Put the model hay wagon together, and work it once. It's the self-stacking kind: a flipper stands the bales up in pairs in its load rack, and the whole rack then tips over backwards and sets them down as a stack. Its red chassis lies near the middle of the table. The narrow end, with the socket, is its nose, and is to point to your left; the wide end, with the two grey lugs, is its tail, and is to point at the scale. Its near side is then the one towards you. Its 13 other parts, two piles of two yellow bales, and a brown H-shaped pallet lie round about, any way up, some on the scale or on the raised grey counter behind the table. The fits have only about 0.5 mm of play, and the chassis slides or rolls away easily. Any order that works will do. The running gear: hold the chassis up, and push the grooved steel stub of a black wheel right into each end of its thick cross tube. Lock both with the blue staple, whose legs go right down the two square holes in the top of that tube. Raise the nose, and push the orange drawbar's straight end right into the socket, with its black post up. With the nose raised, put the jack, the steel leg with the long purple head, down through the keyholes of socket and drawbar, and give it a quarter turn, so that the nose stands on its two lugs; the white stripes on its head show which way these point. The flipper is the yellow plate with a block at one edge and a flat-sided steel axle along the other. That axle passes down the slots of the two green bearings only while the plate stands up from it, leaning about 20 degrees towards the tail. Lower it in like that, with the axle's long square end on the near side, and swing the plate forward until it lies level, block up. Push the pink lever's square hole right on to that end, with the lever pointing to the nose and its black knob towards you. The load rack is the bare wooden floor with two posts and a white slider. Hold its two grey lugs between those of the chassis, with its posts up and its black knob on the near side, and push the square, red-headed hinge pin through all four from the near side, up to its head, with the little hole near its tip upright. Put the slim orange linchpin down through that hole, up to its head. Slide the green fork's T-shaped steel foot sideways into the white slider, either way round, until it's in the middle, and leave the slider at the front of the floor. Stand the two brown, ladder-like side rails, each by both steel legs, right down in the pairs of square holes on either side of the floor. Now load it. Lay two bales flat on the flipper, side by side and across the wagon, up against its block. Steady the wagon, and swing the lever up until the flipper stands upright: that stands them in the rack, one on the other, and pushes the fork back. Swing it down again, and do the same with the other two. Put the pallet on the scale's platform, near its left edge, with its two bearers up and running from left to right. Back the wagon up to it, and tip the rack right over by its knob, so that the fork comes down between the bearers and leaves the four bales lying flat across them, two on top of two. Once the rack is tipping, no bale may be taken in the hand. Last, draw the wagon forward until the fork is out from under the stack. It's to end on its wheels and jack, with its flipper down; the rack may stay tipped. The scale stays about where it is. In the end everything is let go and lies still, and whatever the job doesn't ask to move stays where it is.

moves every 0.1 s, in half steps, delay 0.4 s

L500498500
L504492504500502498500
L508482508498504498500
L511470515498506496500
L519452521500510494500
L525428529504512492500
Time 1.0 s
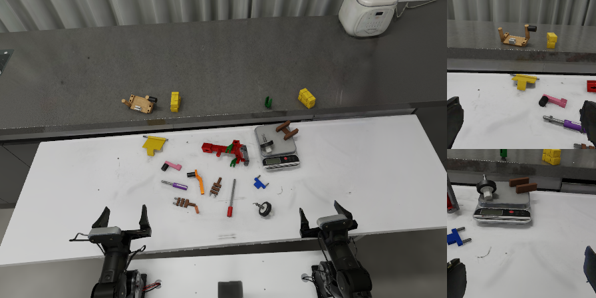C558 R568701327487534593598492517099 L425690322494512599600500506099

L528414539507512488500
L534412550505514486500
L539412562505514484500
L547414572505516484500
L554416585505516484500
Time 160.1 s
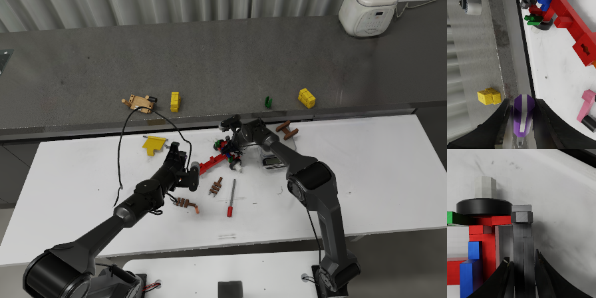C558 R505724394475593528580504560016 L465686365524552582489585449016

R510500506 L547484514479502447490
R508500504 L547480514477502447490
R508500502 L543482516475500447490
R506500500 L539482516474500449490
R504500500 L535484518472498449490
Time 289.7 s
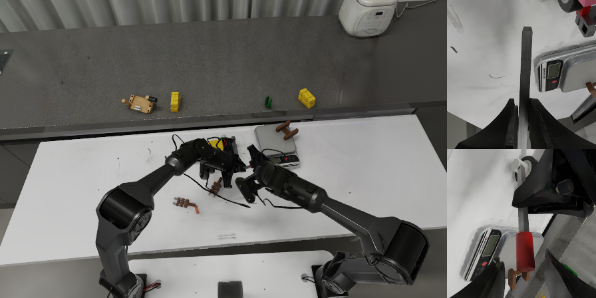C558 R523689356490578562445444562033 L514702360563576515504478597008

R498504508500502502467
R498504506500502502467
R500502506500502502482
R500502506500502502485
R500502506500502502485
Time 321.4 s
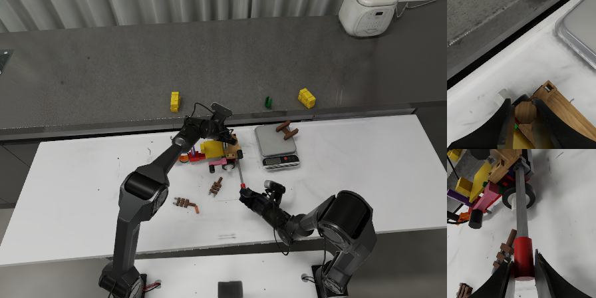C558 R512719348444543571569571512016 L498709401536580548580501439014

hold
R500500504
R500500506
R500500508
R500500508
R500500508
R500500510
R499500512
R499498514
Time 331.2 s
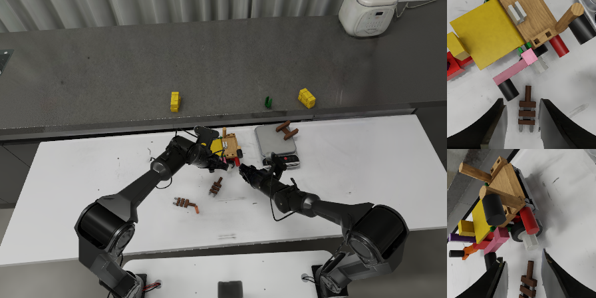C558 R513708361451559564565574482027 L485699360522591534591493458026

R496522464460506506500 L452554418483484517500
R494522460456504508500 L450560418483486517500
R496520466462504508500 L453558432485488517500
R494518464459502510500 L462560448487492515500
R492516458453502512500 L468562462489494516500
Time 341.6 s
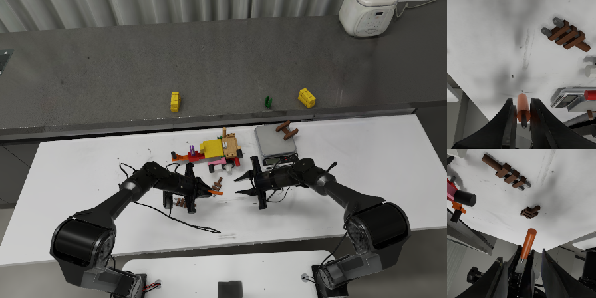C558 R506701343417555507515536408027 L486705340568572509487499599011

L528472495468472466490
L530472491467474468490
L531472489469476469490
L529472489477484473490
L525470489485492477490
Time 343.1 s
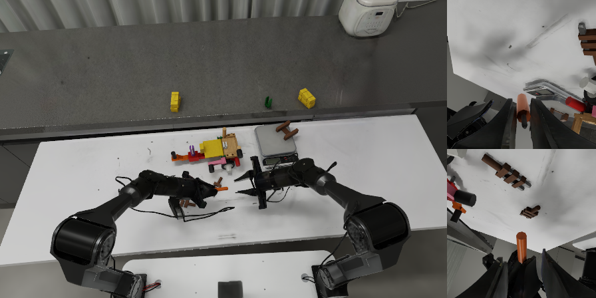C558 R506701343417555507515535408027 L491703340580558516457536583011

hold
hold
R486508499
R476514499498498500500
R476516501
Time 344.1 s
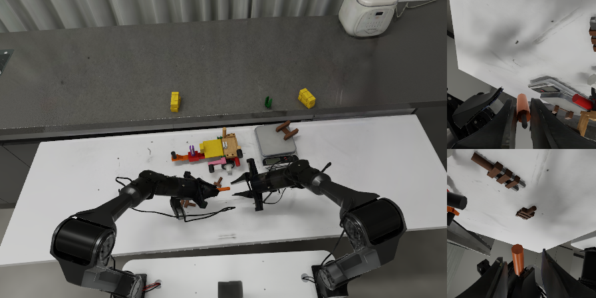C558 R502704341417555505516532407027 L492702340581557515459537583011

R484500509
R484500509
R488498507
R492494508
R496492508504498500472
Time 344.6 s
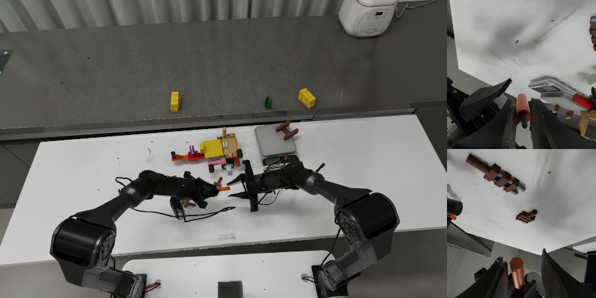C558 R499707342417556505516532407027 L492702340581557515459536583011

R498490508504498500472
R498492504504496500487
R498492502504496500490 L500498504
R498492500504496500490 L500498504
R498494500502498500490
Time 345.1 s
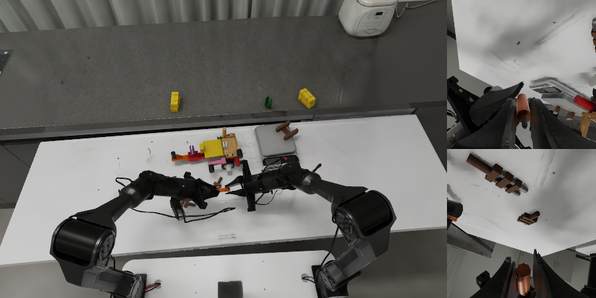C558 R498708343417556506515533407010 L492702339581557515459537583011

R498494500
R498494500
R498494500
R500496500
R500496500
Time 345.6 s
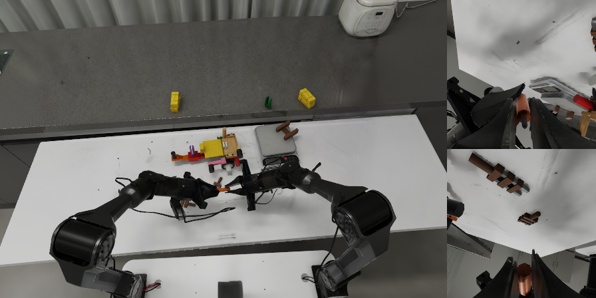C558 R498708343417556506516533407010 L492702340581556515459537583011

R498496500
R498496498
R500496500
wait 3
L500502500500500500516
L500502500500500500516
L500502500500500500511
hold
R502506500
R502506500
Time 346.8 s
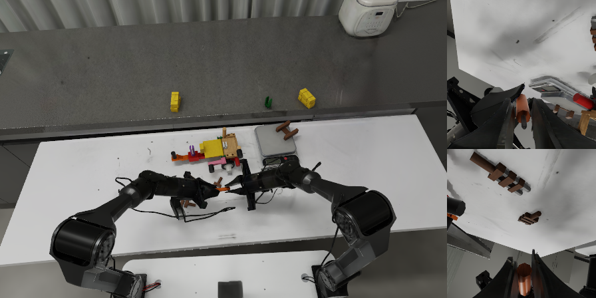C558 R498707343417555505517534407010 L492702340581556515459536583025

R502504500 L488494497
R500504500 L478486497
R500504500 L462474494
R502504502 L453464488
R502504502 L457466486
R502504502 L463472486
R502504500 L476484491
L488492493
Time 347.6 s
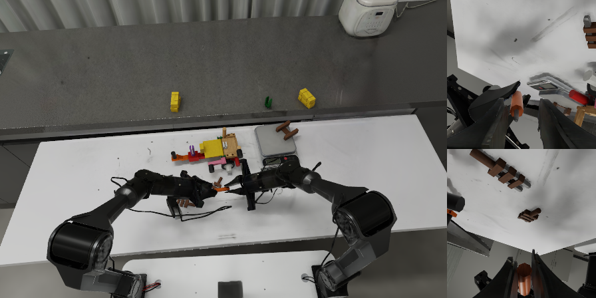C558 R497706343417555505517534407010 L487699340581556516458536583025

L496496496
L498496498
L496498498
L496498498
hold
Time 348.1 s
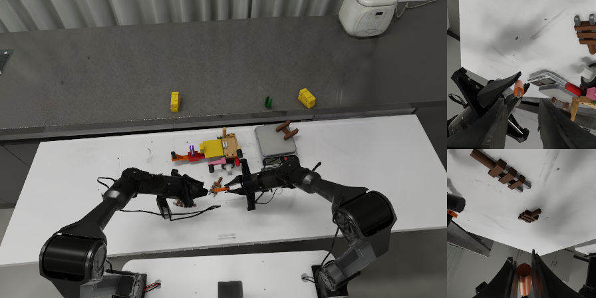C558 R497706343417555505517534407010 L482695339581556516459536584025

hold
hold
hold
R507498514506500500490
R517496529512502499490
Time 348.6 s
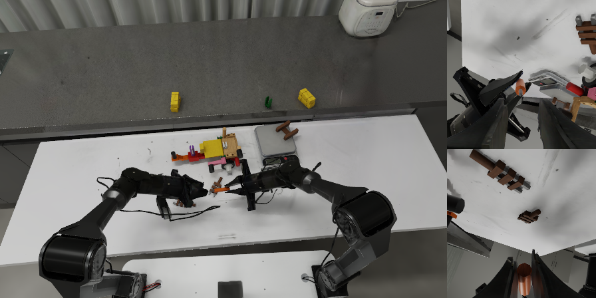C558 R498707343417556505517534407010 L482695338581556515459537584025

R518488541522498499490
R518480549528494499490
R516474551534490500490
R514474549536486500490
R514472545538482498490 L502496502510508506524
R512470545540480498490 L502494506521516511524
R510466545542478498490 L501490514531522518512
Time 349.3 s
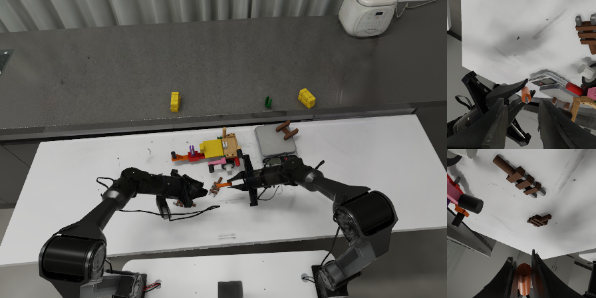C558 R500705349417555511518545412010 L482695338581556515459537584025

R510466547544478498490 L501490516537528520500
R510464547546478496490 L501490520539528522500
R512464547546478496490 L499494524539528522500
R512466545546478496490 L499496528539528524500
R512468543544478494490 L498498532539528524500
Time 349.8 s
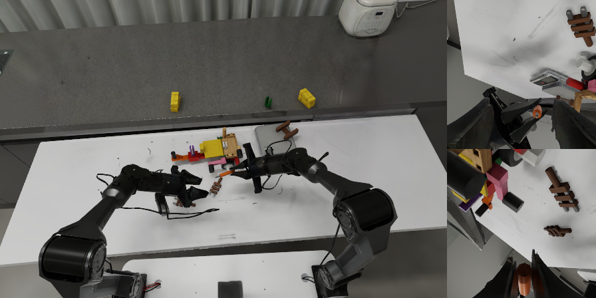C558 R502699359416552515528565429010 L482694340579560514466523591049

R510468541544478494490 L498502536539528526500
R510466543544480494490 L496504540539528526500
R510466543544480494490 L496502544539528526500
R510466543544480494490 L494502548541526526500
R510466543546478494490 L496502550541526526500
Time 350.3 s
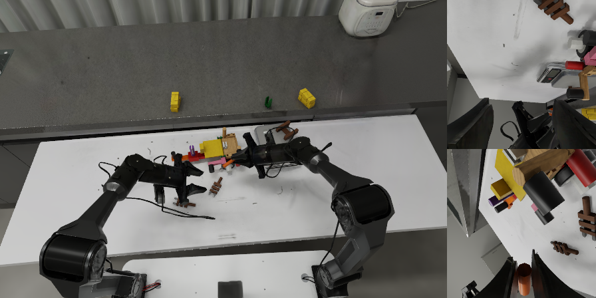C558 R503695367415550517539581455010 L481691343573567514484496599049

R510466543548478492490 L496502552541528526500
R510466545548478492490 L495502558543528528500
R510466545548480492490 L493500562543526528500
R510466543548480492490 L493500564545526528500
R510466543550480492490 L495498566545528528500
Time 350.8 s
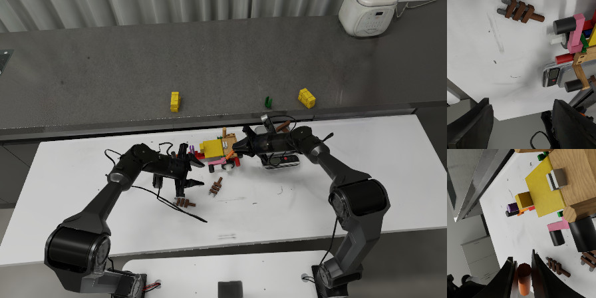C558 R504690375415549518547587485010 L481690349565575515507474596049

R510466543551478490490 L495498568545528528500
R510466545551478490490 L495496572545528528500
R510468543549480490490 L494494576547528528500
R510468543548480492490 L496494578547528530500
R510468541548482492490 L498492580549530530500
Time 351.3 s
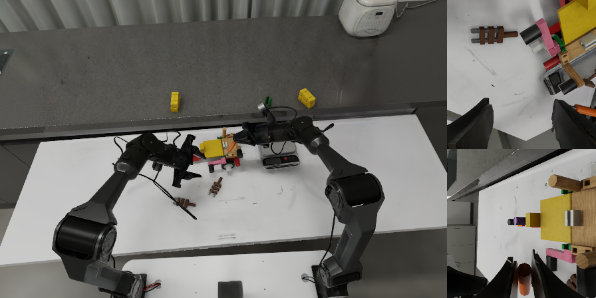C558 R505688382414548518551584519010 L480691357556581517533459585049

R510468541548482492490 L498492582549530530500
R508468538546484492490 L498490586549530530500
R508468538546484492490 L498488588549530530500
R506470538544484492490 L500488590549530530500
R506470538544484492490 L502486590551532532500
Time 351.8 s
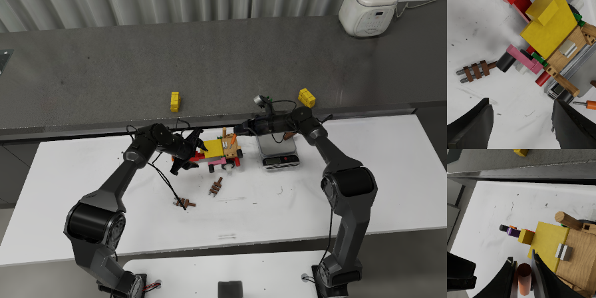C558 R505687389415549518551570550010 L479693366545586522558453567049

R506470538544482492490 L504486592551532532500
R504470536546482492490 L503486594551534532500
R502472536546482492490 L505486594551534532500
R498472534546482492490 L506484592549534530500
R496474534546484492490 L506484586547530526500
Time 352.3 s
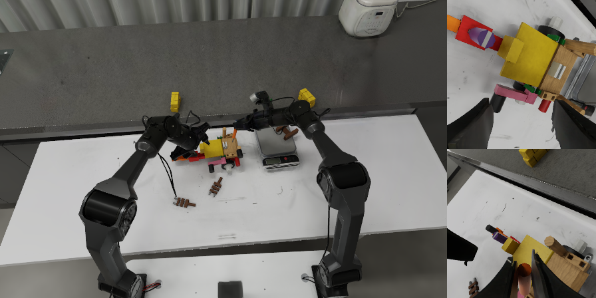C558 R505687395415550517546553571010 L479696377535590527577456547049

R496474532544484494490 L506482580543526524500
R493476530542484494490 L507470564539518516500
R491476530542484494490 L506458550536512510500
R487480525540486496490 L506450542532508504500
R487480523536488498490 L506448542532508502500
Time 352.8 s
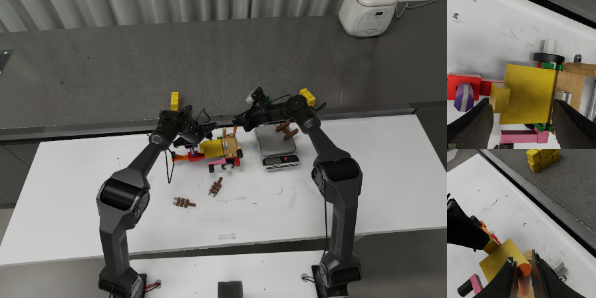C558 R504690401416552517535528589010 L479703389525591532592468522049

R489476521530492499490 L506448540532506502500
R491470518524496501490 L504450538532506502500
R491468516518500503490 L504454534528504501500
R491466514516502503490 L505458526522504499500
R493468514516502503490 L503470518514502499500
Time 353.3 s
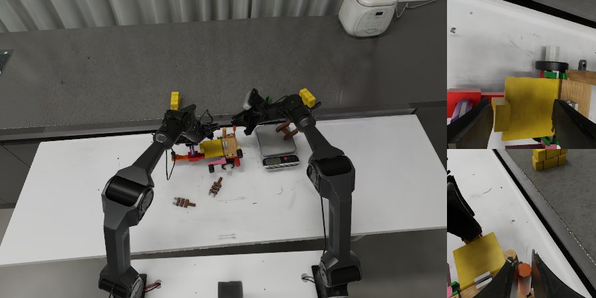C558 R503695404417554516525510596010 L479704390523591533594470518049

R493470516516502503490 L503480512510500498500
R495468516514504503490 L502490506
R497464516512506505490 L500496504
R497464516512506505490
R497464516512506505490 L498504498
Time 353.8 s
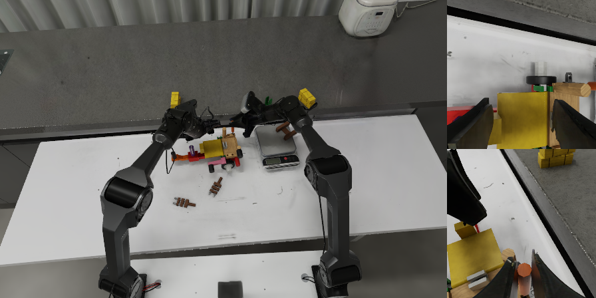C558 R501698404417554514520505598010 L479699395523587543594469512049

R497464516512506505490 L498504498
R497464516512506505490
R497466514510506504490 L500504498
R497468512508506504490
R500472510508504502490
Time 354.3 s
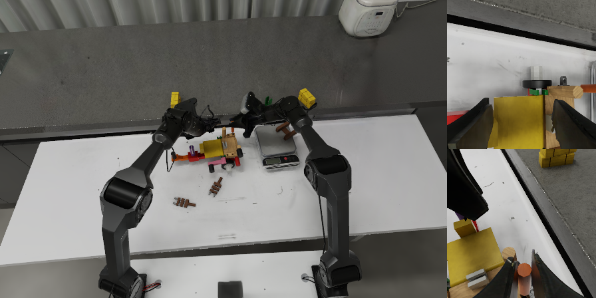C558 R501698404417554514520504598010 L480698395523586545594469511049

R500476504506502502490
R502486498
R502496496
hold
R502504496
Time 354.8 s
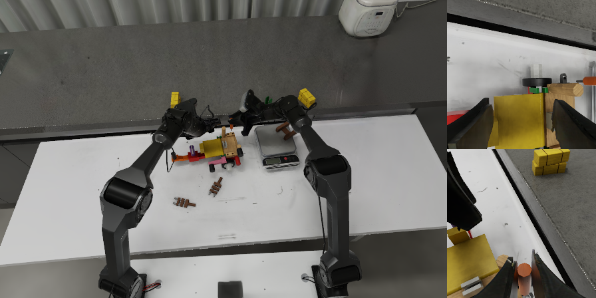C558 R500695407417552519523500597010 L480699395523587544594469512049

R502504498
R502502498
R502502498
hold
hold
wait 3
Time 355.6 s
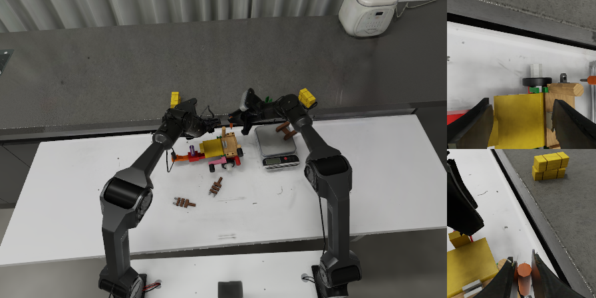C558 R500694406416552519522499598010 L480699395523587544594469512049

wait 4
R500510506498496502490
R501516512496492504490
R502524510496494504490
R500528504
R498524500
R496516498
R494516498
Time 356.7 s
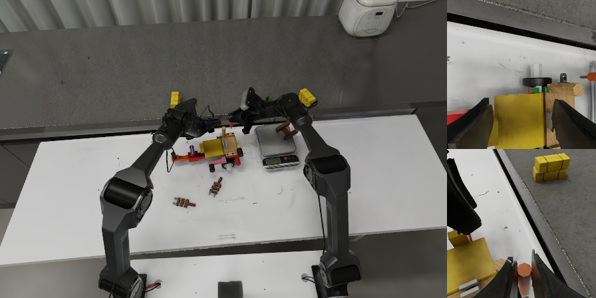C558 R501695408415551516519500598010 L480699395523587544594469512049

R496520500
R496524500
R496522502
R496516502
R496510502
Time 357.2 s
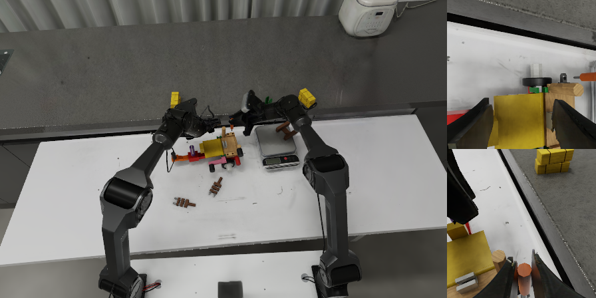C558 R501698407415551515518501598010 L480699395523587544594469512049

R494506502
R494506502
R496506502
R496506500
R496504498
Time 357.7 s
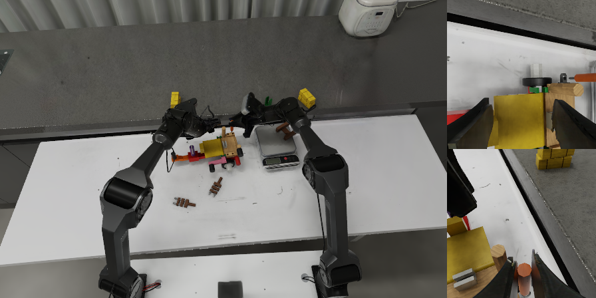C558 R501700407415551515518501598010 L480699395523587544594469512049

R496502498
R496500498
R496498498
hold
hold
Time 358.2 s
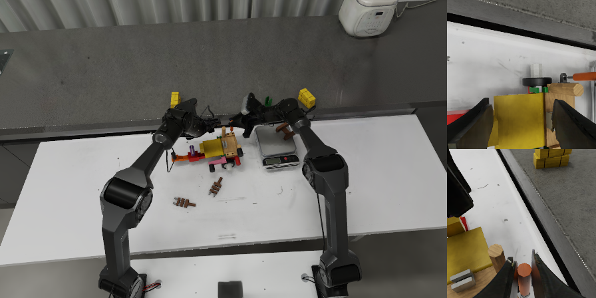C558 R501701408415550516519502598010 L480699395523587544594469512049

hold
hold
hold
hold
R500500500
R498502500502500498490
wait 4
R500502500
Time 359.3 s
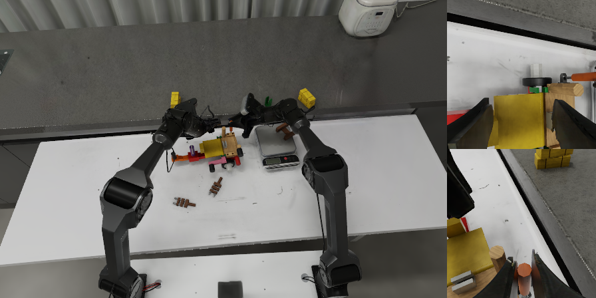C558 R500701408415550516519502598010 L480699395523587544594469512049

R500504500
R500506500
R500508500
R500508500
R500510500
R500510500
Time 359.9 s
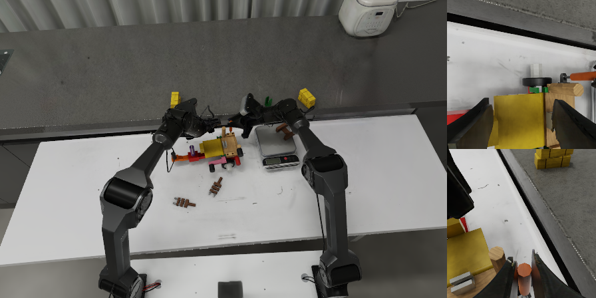C558 R500701408415551516519501598010 L480699395523587544594469512049

R500508500
R500508500
R500510502
R500510500
R500508500
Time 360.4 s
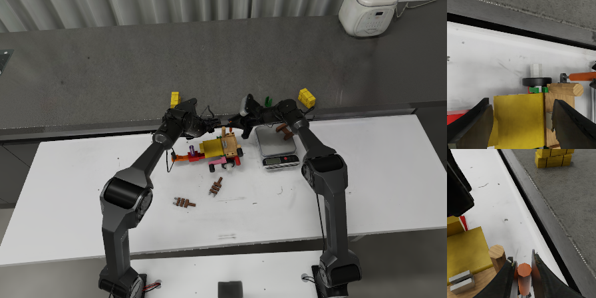C558 R500702407415550516519500598010 L480699395523587544594469512049

R500508502
R500508502
R500508500
R502508502
R502508502
R500506500
R500506500
R500506500
R502506500
R500506500
R500504500
R500504500
R500504500
R500504500
R500504500
R500504500
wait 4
R502508500
R504512500
R504516500
R506520500
R506520500
R504508500
R504486500
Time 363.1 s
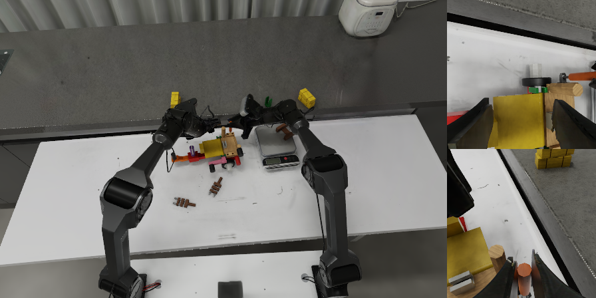C558 R500702407415550516519500598010 L480699395523587544594469512050

R506486500
R506488500
R506488500
R504488500
R504488500
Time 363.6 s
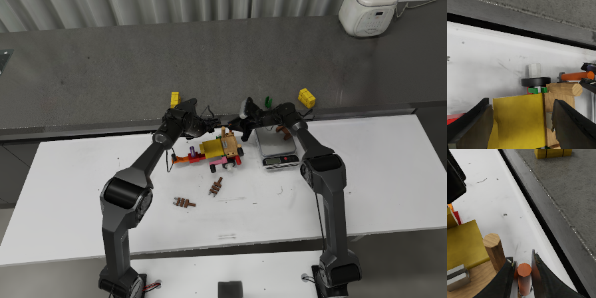C558 R500706408415550516519502598010 L480699395523587544594469512050

R504488500
R504490500
R504490500
R502490500
R502492500
R502492500
R500492500
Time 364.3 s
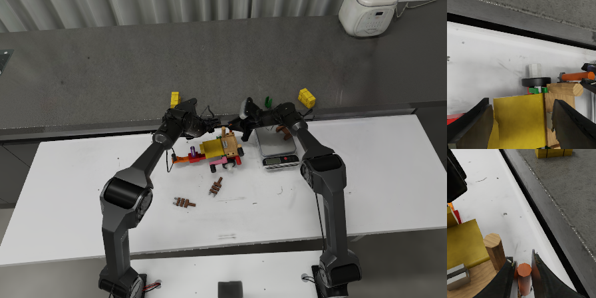C558 R500706408415551516519501598010 L480699395523587544594469512050

R500492500
R498492500
R498492500
R498494500
R498494500
R498496500
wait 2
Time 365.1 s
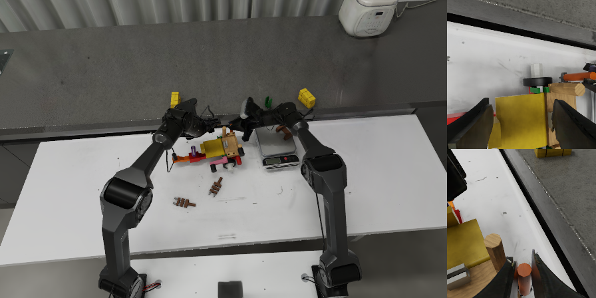C558 R500706408416551516519501598010 L480699395523587544594469512050

hold
R498502500
R498508500
R498508500
R498506500
R498506500
R500506500
R498506500
R498506500
R498506500
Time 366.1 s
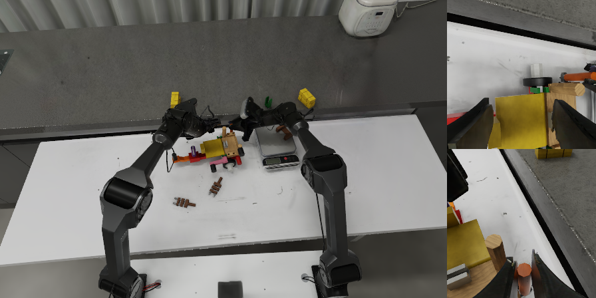C558 R500706408415551516519501598010 L480699395523587544594469512050

R500506500
R500504500
R500504500
hold
hold
hold
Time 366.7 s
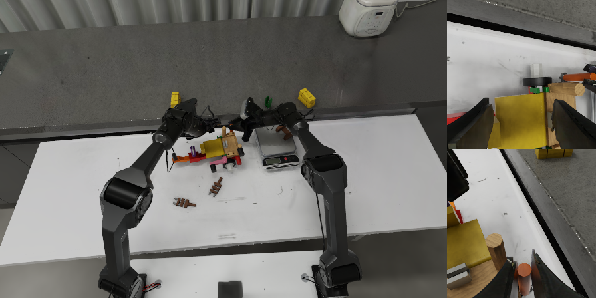C558 R500706407415551516519501598010 L480699395523587544594469512050

hold
R498502500500500500514
R500502500500500500512
R500502500500500500508
hold
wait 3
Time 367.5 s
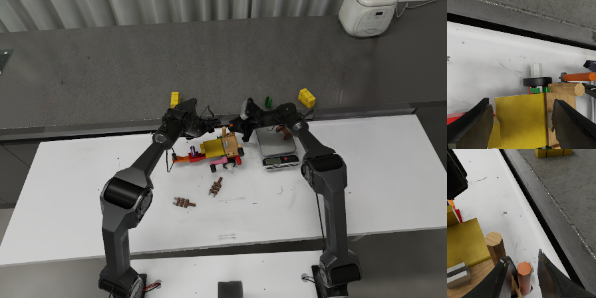C558 R500707407415551516519501598021 L480699395523587544594469512050

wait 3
R510486498
R520474497
R532460494
R537450488
R546446492498502498500
R552446500496504496500
R563452513494512490500
R571454521493520486500
R563460523493520486500
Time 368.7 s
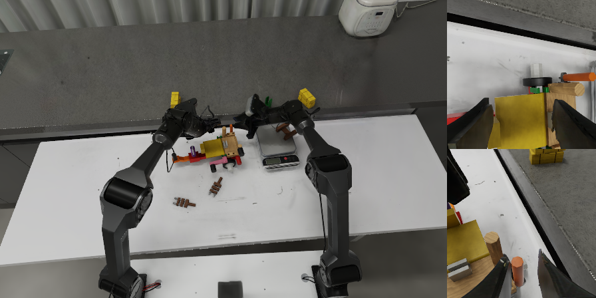C558 R506700408415550518521500598021 L480699395523587544594469512050

R565466527491526484500
R570472533489530483500
R555480527493524486500
R560478533495528486500
R566478539495534486500
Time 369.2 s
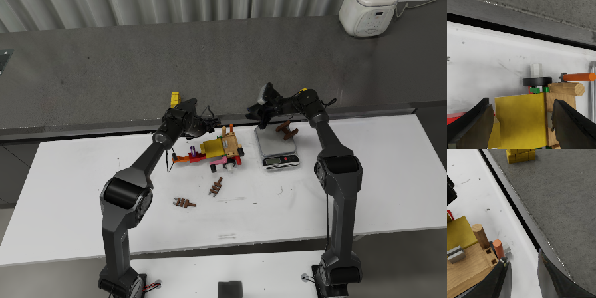C558 R519692413422557526533502595021 L480699395523587544594469512050

R574478546495542486514
R574482550497542486514
R556484541501532488507
R548486544504530490500
R542496546506528492500
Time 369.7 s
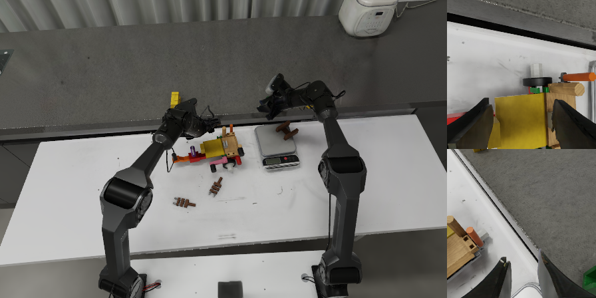C558 R529689417432565533548505588025 L480699395523587544594469512050

R542500548506528492500
R540500546508526492500
R534496540508522492500
R526498537510518494500
R520500535510514494500
